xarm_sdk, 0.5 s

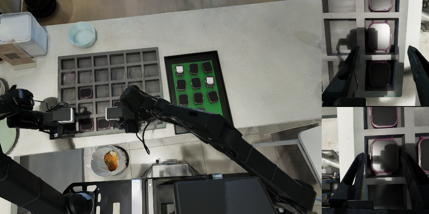R 279 202 55, -2 66 -76, 100 2 0, 47. L 270 365 91, 3 -50 -86, -100 -6 0, 59. Camera 134 56 799, 25 -1 -97, -6 -100 0
right.set_servo_cartesian([279.4, 202.5, 55.5, -179.8, -41.0, 91.2])
right.set_gripper_position(392)
left.set_servo_cartesian([269.9, 365.4, 90.7, 179.8, -30.3, -86.3])
left.set_gripper_position(494)

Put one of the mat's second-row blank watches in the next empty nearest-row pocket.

right.set_servo_cartesian([316.2, 92.4, 101.9, -180.1, -36.6, 53.1])
right.set_gripper_position(458)
left.set_servo_cartesian([269.8, 365.4, 90.5, 179.7, -30.3, -86.3])
left.set_gripper_position(508)
